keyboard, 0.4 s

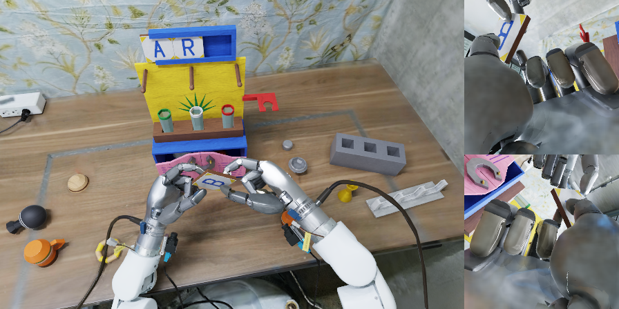R -19 522 300, -98 20 0, 1 5 -100, 6, tips -47 -152 231, -46 -166 231, -22 -139 139, -2 -145 133, 13 -153 127. L -58 523 300, 90 -44 -3, 0 -9 100, 29, tips -53 150 218, -53 191 218, -21 150 135, -3 156 125, 14 163 110. Camera 793, 0 82 58, 100 0 0

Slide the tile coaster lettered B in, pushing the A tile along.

R> x6 L> f1 x29 thumb 5 11 -4 index 5 -13 -4
